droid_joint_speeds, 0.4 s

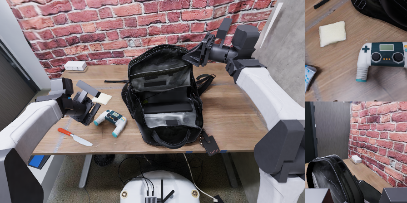R joints -2 123 121 2 -61 -4, 574 -120 334, 51 86 0, 86 -51 7, 22. L joints 10 105 85 -34 11 41, 454 324 115, 61 -9 -79, -48 -83 -28, 60. Camera 51 24 632, 69 -1 -73, -3 -100 -2

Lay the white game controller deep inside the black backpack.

[0.00, 0.00, 0.00, 0.00, 0.00, 0.00, 0.75, -0.12, -0.25, -0.48, 0.34, 0.23, -0.39, 0.19]
